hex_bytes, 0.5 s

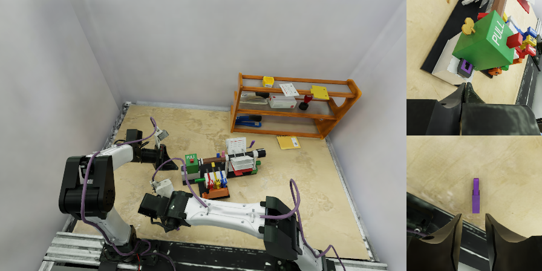R -94 752 195, -19 92 33, 88 2 47, 30. L -104 723 404, 91 37 17, 38 -65 -66, 0. Camera 819, 1 79 62, 100 -2 0

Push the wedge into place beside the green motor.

8187F085981380E809A88800800800800800800FFF
